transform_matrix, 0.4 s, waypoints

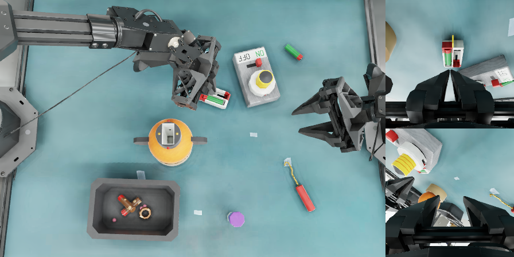R 11 -214 90, 6 72 -69, -70 -46 -54, 40. L 87 -17 66, -16 -39 -91, 93 -37 0, 0. Camera -151 35 781, 20 -2 -98, 0 -100 2
right matrix: 0.711 -0.701 0.064 0.011 -0.519 -0.461 0.720 -0.214 -0.475 -0.545 -0.691 0.090; gripper: 0.040
left matrix: 0.336 0.928 -0.161 0.087 0.841 -0.373 -0.391 -0.017 -0.423 -0.004 -0.906 0.066; gripper: 0.000

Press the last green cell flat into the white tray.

right matrix: 0.946 -0.306 0.111 0.072 -0.304 -0.709 0.636 -0.215 -0.116 -0.635 -0.763 0.086
left matrix: 0.336 0.928 -0.161 0.087 0.840 -0.372 -0.396 -0.018 -0.427 -0.002 -0.904 0.068
